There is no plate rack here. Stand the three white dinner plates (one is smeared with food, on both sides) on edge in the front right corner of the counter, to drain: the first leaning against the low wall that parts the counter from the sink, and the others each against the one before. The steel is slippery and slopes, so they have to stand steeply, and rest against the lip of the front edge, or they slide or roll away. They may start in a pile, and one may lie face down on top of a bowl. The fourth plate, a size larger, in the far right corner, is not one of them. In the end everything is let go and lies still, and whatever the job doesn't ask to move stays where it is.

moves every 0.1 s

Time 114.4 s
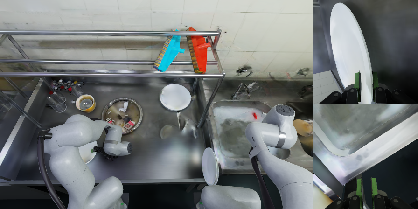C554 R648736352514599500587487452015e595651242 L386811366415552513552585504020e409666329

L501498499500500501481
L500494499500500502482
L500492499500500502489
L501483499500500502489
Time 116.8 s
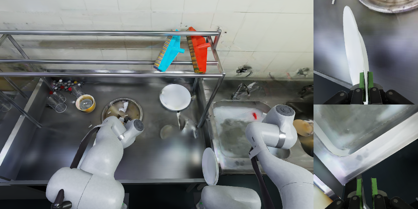C554 R648736352514599500587487452015e595651242 L432772370445583511584555499007e451643273

L538475478497498492494
L539476476497498492494
L540476475497497492494
L541477474496497491494
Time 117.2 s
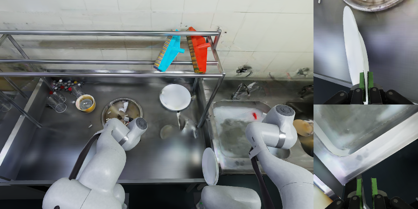C554 R648736352514599500587487452015e595651242 L445768367455588510589546499007e450644264

L542477473496498491494
L543478473495498490494
L544479472495498490494
L545481472495498490494
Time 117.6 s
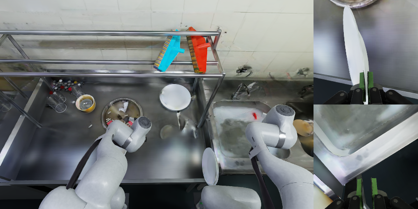C554 R648736352514599500587487452015e595651242 L458763363464593510593536499006e448645257

L546482472495498490494
L547483474495498490494
L548484475494498490494
L548485476494498490494
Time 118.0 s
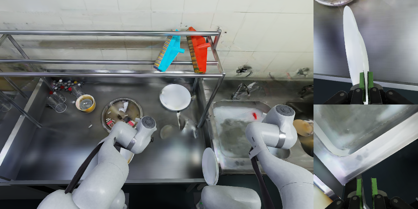C554 R648736352515599500587487452015e595651242 L472760360474596509596526499006e446646254

L549486477494498490494
L550487478494498490495
L552488478493498490494
L553490477493498490494
